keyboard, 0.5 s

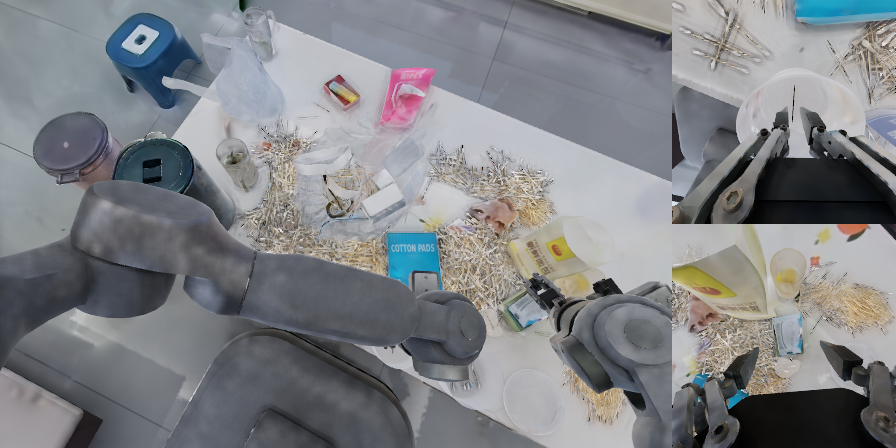R 392 640 34, 30 94 16, 49 0 -87, 88. L 122 726 -22, -4 100 -7, 100 4 -5, 18. Camera 753, 0 95 30, 100 0 0

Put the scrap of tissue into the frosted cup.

L> a1 r47 z2
